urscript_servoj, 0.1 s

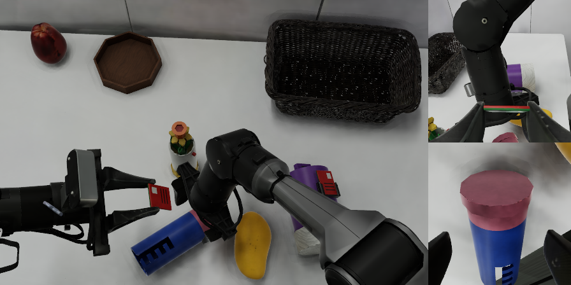R joints 44 122 -89 21 61 86, 262 34 78, -21 27 -94, -78 -62 -1, 79. L joints -3 72 -36 98 -62 -53, 237 93 260, 25 -91 -33, -97 -24 -8, 33. Camera 16 -16 951, 41 3 -91, 7 -100 0
servoj([0.7756, 2.1349, -1.5457, 0.3605, 1.0614, 1.5077]) # right
rq_move(53) # right
servoj([-0.0462, 1.2504, -0.6258, 1.7187, -1.0792, -0.9325]) # left
rq_move(171) # left

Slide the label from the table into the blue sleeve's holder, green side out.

servoj([0.7811, 2.1475, -1.5386, 0.3650, 1.0397, 1.5013]) # right
rq_move(51) # right
rq_move(198) # left
